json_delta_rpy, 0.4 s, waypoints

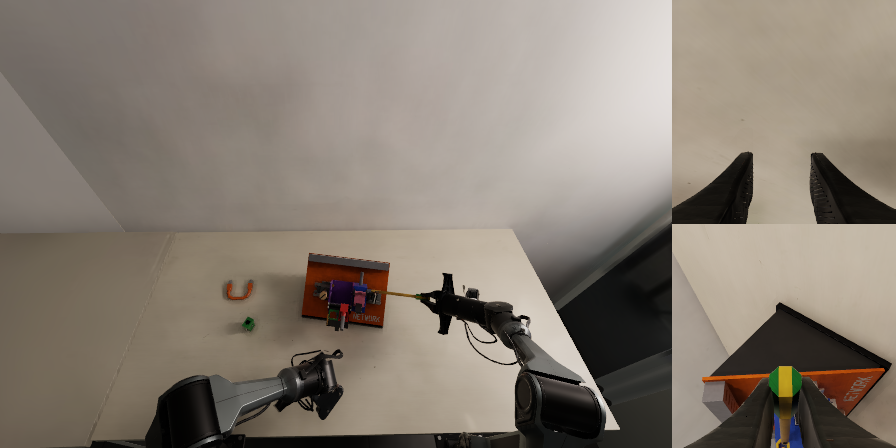R 367 -255 139, 57 49 -66, -79 11 -61, 16. L 160 121 66, 17 34 -92, -77 64 9, 34. Camera -52 34 926, 67 -2 -74, -1 -100 2

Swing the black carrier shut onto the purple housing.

{"right": {"position": {"x": 0.4, "y": 0.7, "z": 1.5}, "rotation": {"roll": 0.3, "pitch": -0.3, "yaw": 0.0}, "grip": 0.00}, "left": {"position": {"x": 68.6, "y": -45.6, "z": 19.3}, "rotation": {"roll": 12.9, "pitch": -15.1, "yaw": -38.7}, "grip": 0.33}}
